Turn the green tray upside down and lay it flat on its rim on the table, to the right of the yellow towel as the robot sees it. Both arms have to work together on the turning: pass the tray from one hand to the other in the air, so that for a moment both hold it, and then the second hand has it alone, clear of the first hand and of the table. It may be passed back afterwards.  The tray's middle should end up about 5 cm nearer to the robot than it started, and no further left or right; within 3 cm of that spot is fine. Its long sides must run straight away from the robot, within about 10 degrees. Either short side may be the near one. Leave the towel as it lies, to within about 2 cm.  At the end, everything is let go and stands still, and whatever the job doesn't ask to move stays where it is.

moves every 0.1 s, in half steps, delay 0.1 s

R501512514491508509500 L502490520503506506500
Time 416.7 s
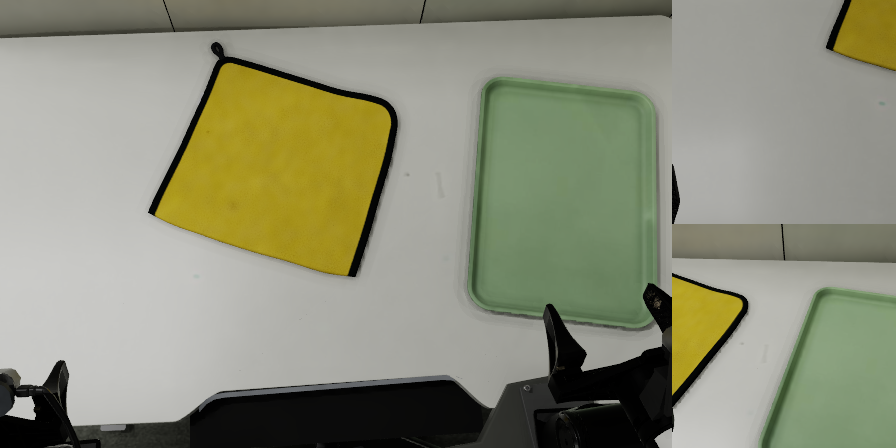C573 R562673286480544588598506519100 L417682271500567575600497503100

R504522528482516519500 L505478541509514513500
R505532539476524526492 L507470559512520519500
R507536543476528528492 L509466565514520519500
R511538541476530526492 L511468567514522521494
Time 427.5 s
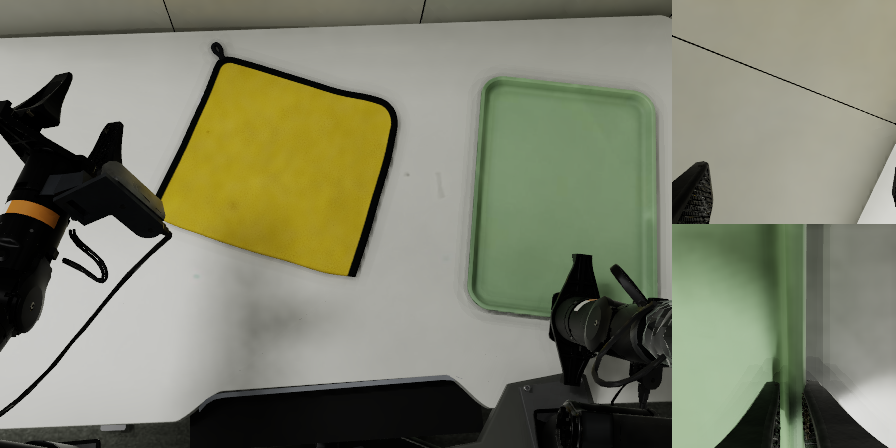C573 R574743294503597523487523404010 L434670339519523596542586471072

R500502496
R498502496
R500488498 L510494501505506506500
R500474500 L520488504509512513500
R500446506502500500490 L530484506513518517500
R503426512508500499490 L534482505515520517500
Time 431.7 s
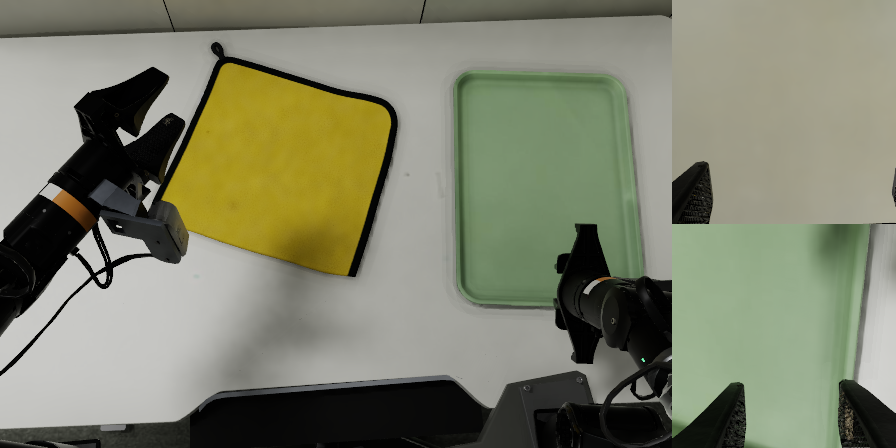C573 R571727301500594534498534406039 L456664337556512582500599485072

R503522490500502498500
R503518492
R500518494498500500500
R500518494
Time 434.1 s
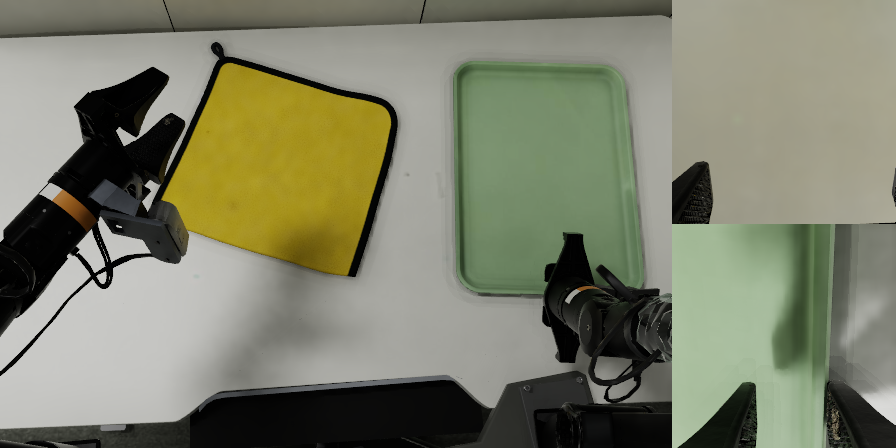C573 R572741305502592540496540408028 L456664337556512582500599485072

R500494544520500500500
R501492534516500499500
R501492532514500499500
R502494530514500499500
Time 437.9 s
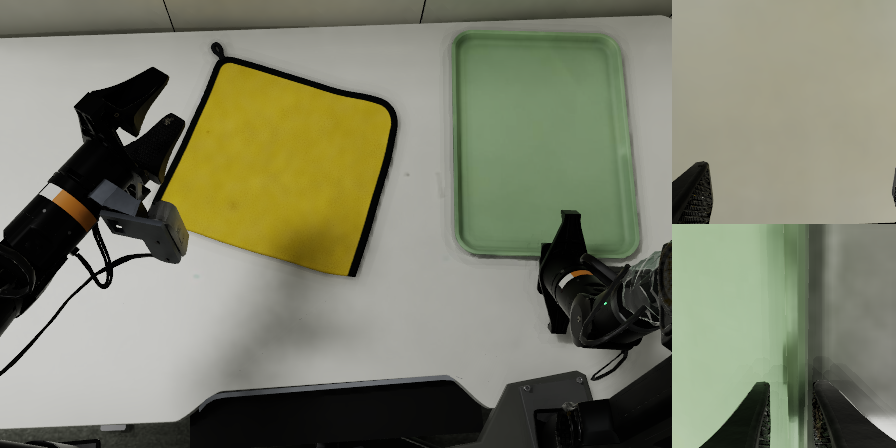C573 R572743316503584554496554416018 L456664337556512582500599485072

R498510500
R500510502
R500510502
R500500500500500500500
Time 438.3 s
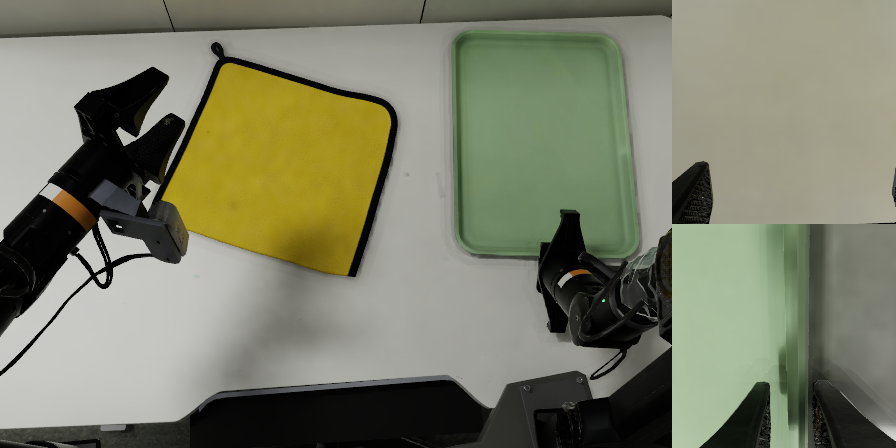C573 R573743317503584555496555417018 L456664337556512582500599485072

R500500500
hold
hold
hold
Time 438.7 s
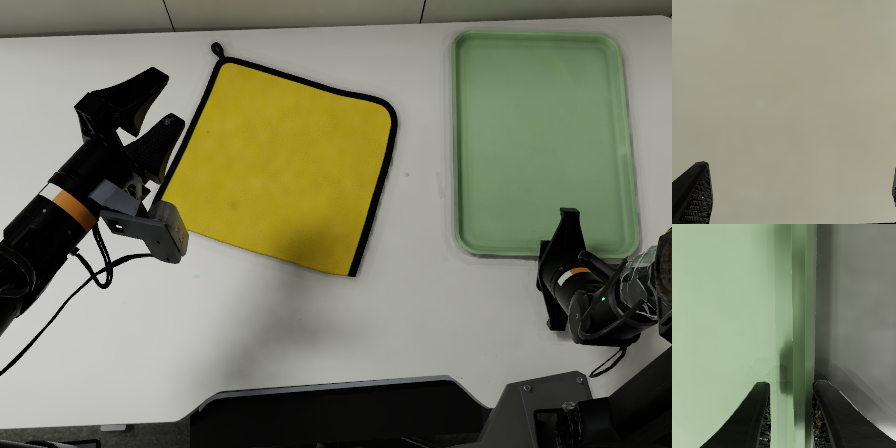C573 R573743317503584555496555417018 L456664337556512582500599485072

hold
R498504496498498500495
R498506494496498500495
R500506494498498500495
R500508494
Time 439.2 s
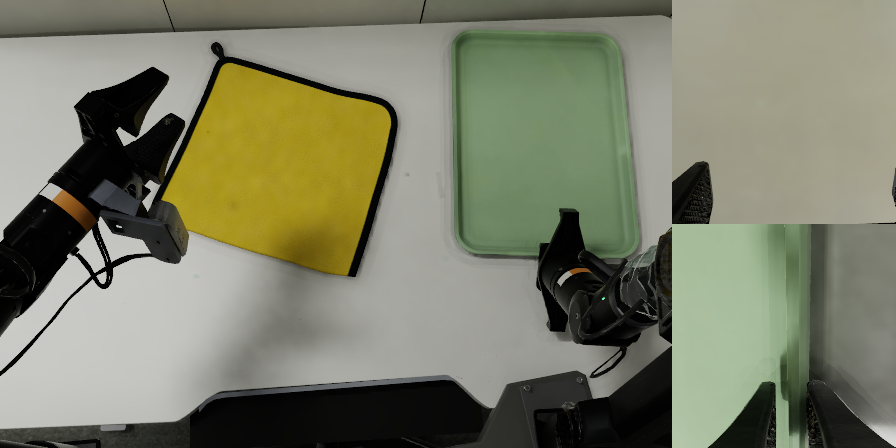C573 R572743317503584554497554416013 L456664337556512582500599485072

R500506494
R500504496
R500504494
R500504494
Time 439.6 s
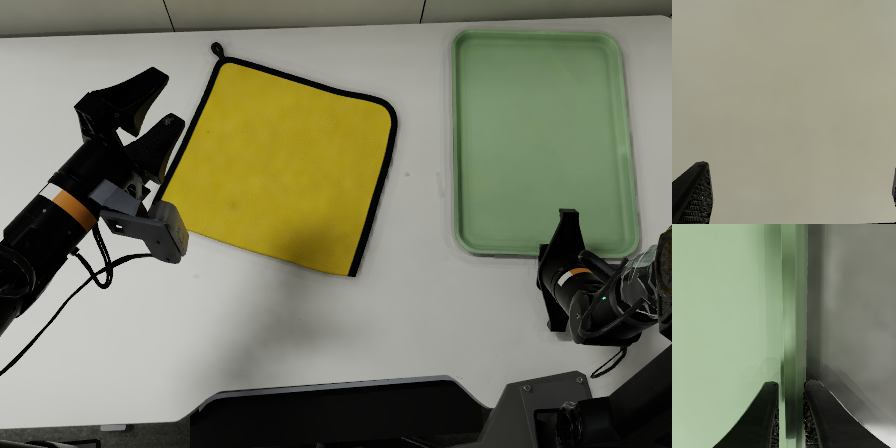C573 R572744317502584554497554416011 L456664337556512582500599485072

R500504494
R500504494498500500489
R500504496498500500489
R500504496498500500491
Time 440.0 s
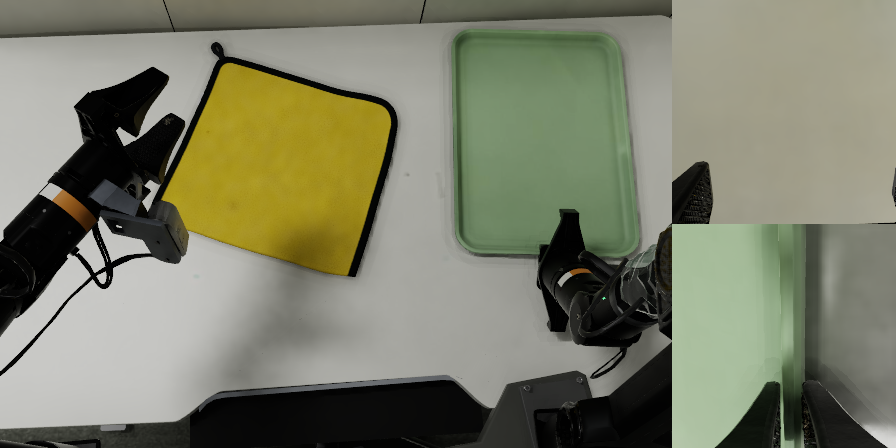C573 R572744317502584555497555416010 L456664337556512582500599485072

R500504496498500500491
R500502498498500500491
R498502498
R498504496
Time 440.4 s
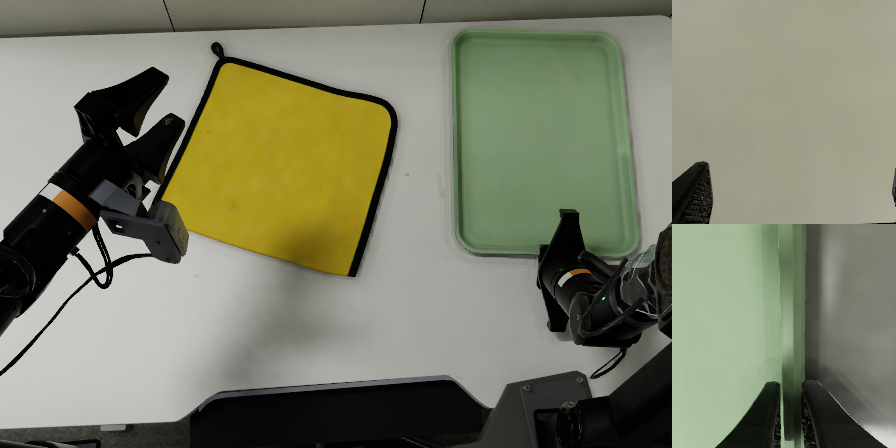C573 R572744317502584555497555416010 L456664337556512582500599485072

R498504496
R498502496
R498502496
R500502496
R500502496
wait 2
R500488496
R500476496
R500464496
R500456498
R500452500
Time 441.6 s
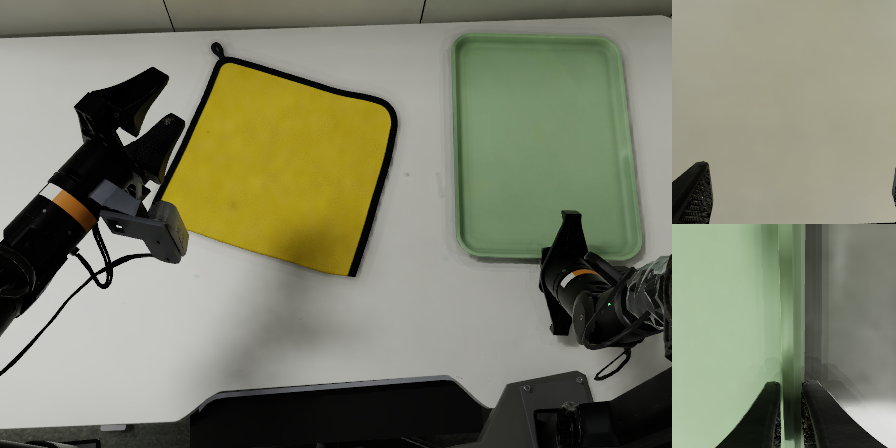C573 R573741315502586552497552414010 L456664337556512582500599485072

R500448504506500498491
R499444510508500499491
R499442516510500499491
R500438522512500499491
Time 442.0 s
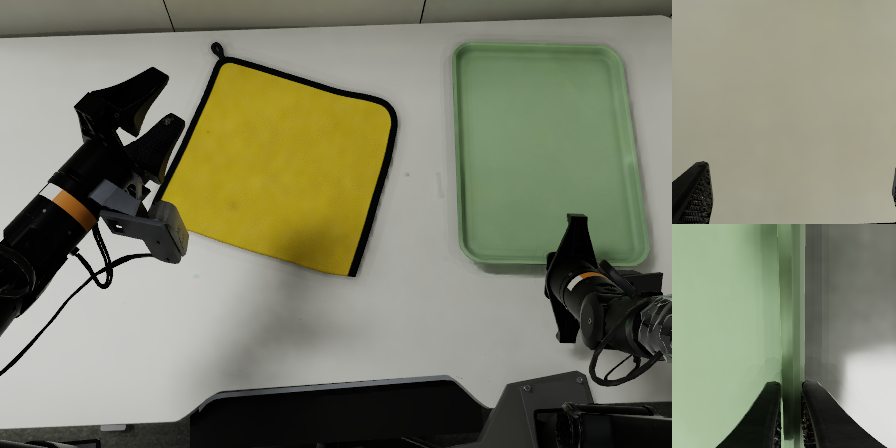C573 R572735311503588548497548412009 L456664337556512582500599485072

R500432526516498499491
R502444530516498499491
R503456534518500499491
R503464538518500499491
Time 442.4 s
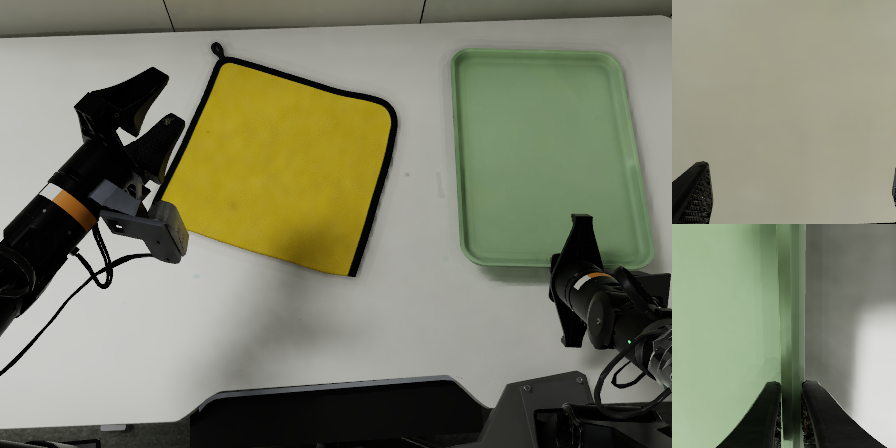C573 R572731309502589546497546411009 L456664337556512582500599485072

R503468538520500500491
R503468538520500500491
R503468540520500500491
R503470536518500499491
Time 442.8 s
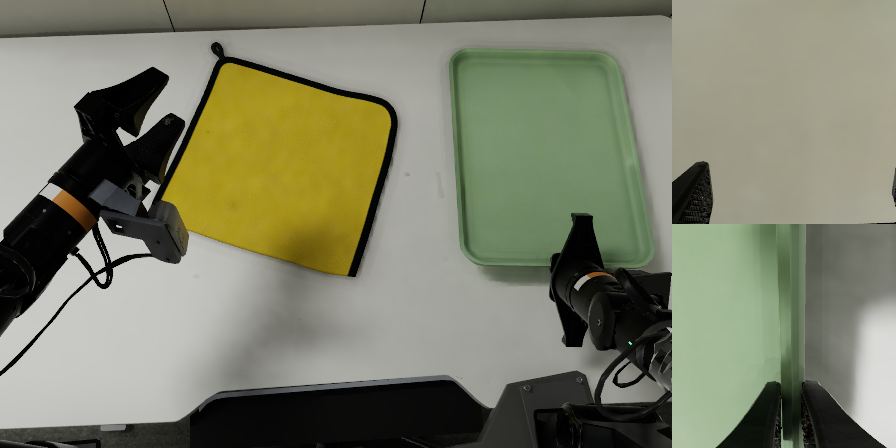C573 R572730310502588547498547412009 L456664337556512582500599485072

R504476530516502499491
R502484520510502499491
R501494510
hold
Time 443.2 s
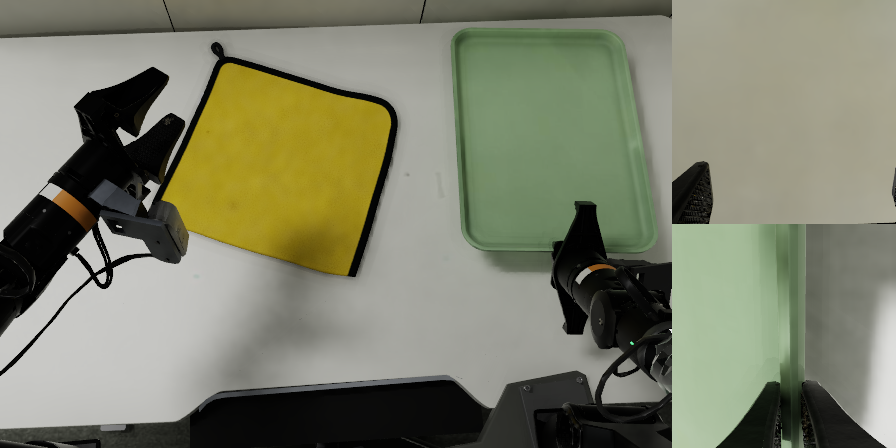C573 R572727314502585553498553415009 L456664337556512582500599485072

hold
hold
hold
hold
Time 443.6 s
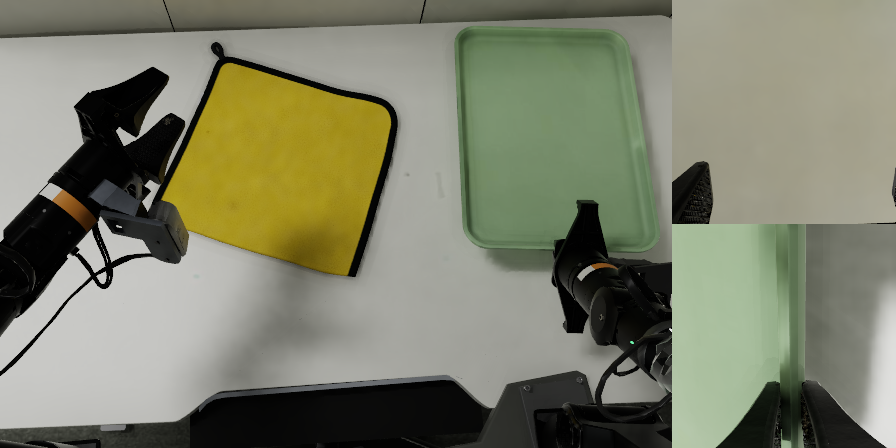C573 R572727314503585553497553415009 L456664337556512582500599485072

hold
hold
hold
hold
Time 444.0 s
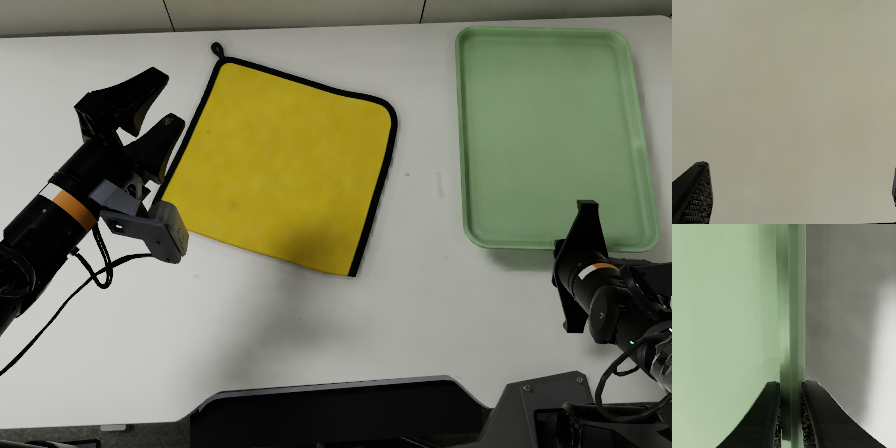C573 R572727314503585553497553415009 L456664337556512582500599485072

hold
hold
hold
R500476496 L508502497502506502500
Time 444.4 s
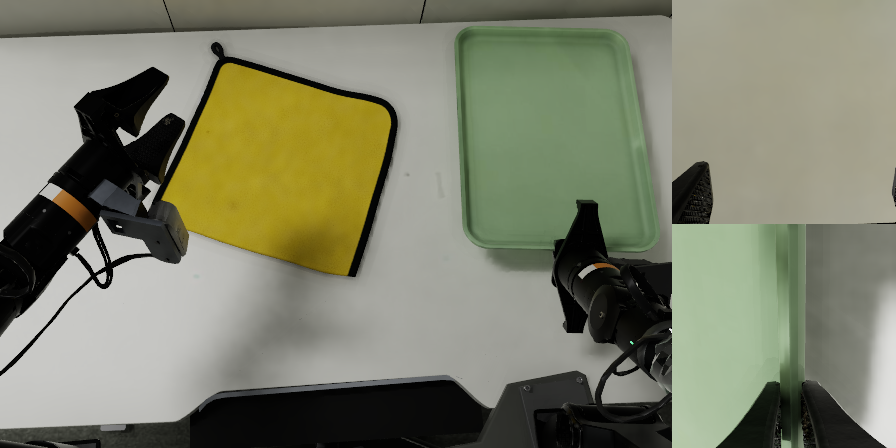C573 R572727314503585553497553415009 L456664337556512582500599485072

R501452492 L519502492503512506500
R495428488500496500491 L525504488505516508500
R497420484500496500491 L529504486505518508500
R499440482 L523502490504514504500
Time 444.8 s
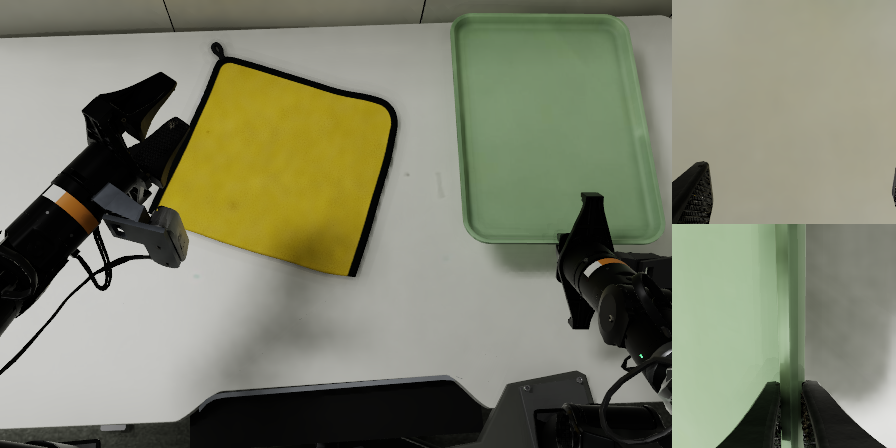C573 R572719314501583555499555417009 L458665336559513580495599487072

R483444487500486502491 L523502490504514504500
R467440489504474502491 L527502490504516504500
R468450493504476502491 L523502492502514502500
R464446497508472503491 L525500490502514504500
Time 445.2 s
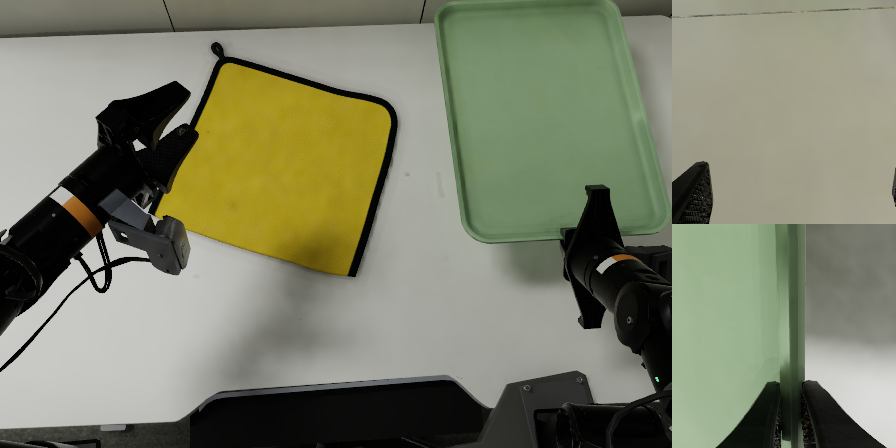C573 R568709313496583556505556418009 L461666334564515576491599489072

R458440497510468503491 L527500488504516504500
R450434498512460503491 L529502484503520506500
R448432500514458505491 L532504481503522506500
R450438502514458505491 L532504481503522506500
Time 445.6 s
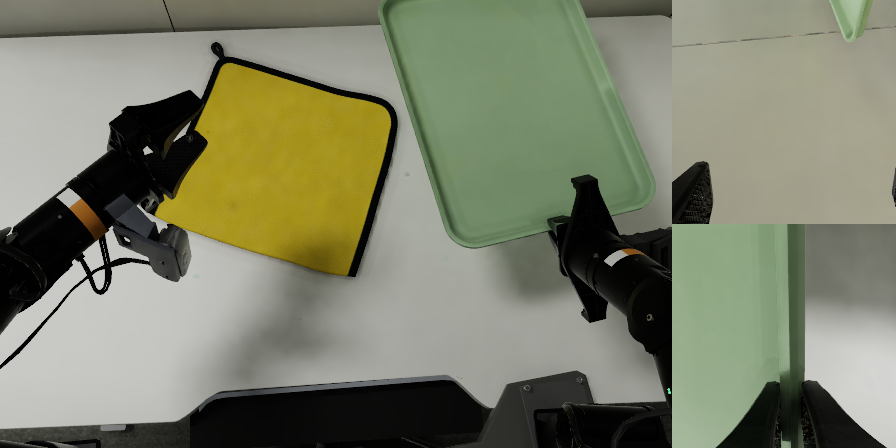C573 R562699314484579559520561424009 L464668332569516571486599491072

R448444502514456505491 L530504480503522506500
R448448502513456507491 L530506480503522506500
R448454502513456507491 L530508480503522506500
R460470499507468507491 L521504486502516504500
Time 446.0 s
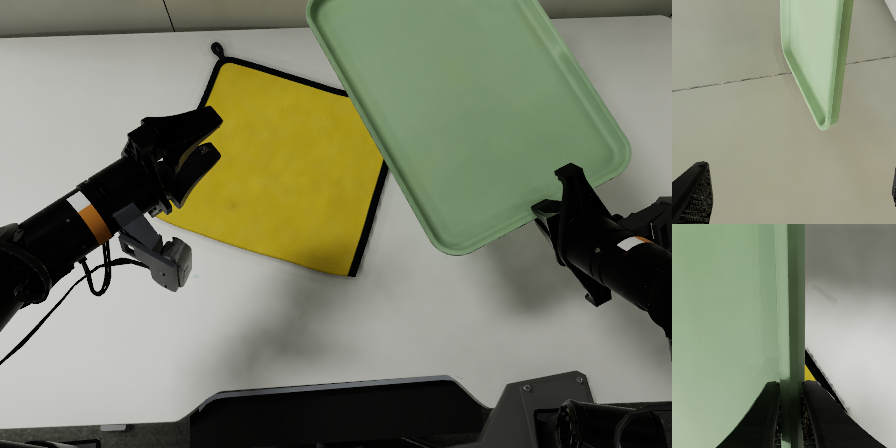C573 R554689316467572561538569438009 L469669328576519562480598494072

R462476499505470506491 L519502488502514502500
R464478497503472508491 L517502487500514502500
R462478497503472508491 L517504485500514502500
R468482495501480508491 L515502489500510502500
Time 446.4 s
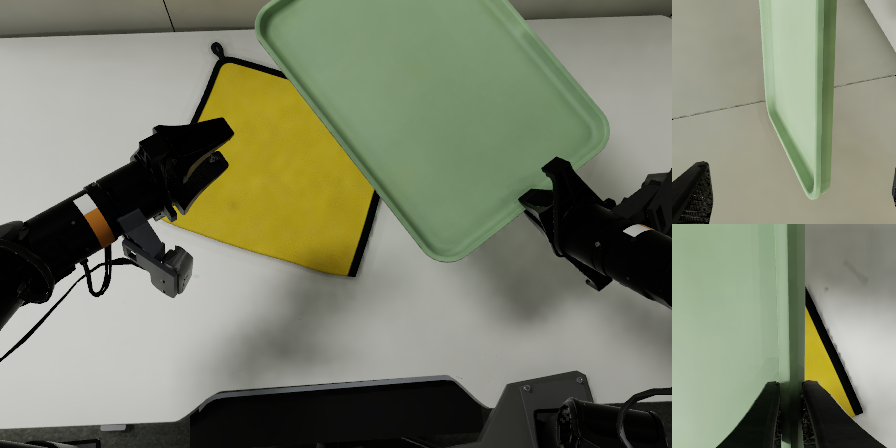C573 R551686317459570559545571447009 L470670326579520558478597496072

R470484494499482510491 L513502493500508502500
R472486494499484510491 L513500493500508500500
R470486494499482510491 L513502491500510500500
R471484492499482510491 L515502491500510500500
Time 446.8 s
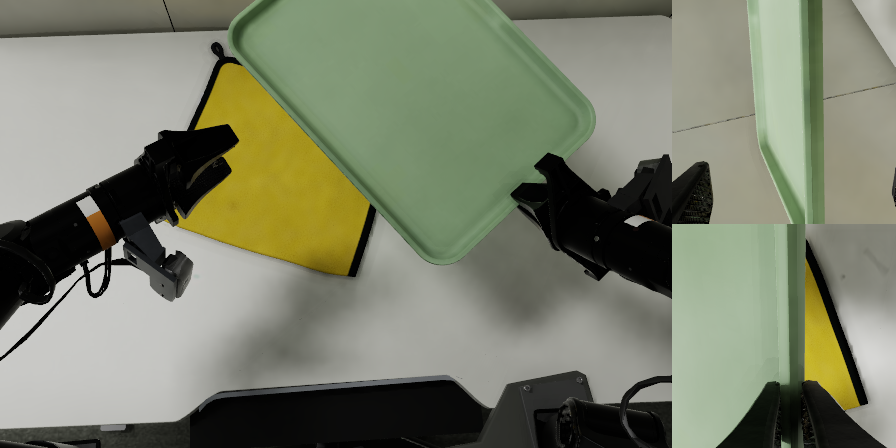C573 R548684318454568557549573453009 L471671325580522556476597497072

R471484492499482510491 L515502491500510502500
R471484492499482510491 L513500491500510502500
R475488492499486510491 L511500493500508500500
R479492490497490510491 L510498495500506498500
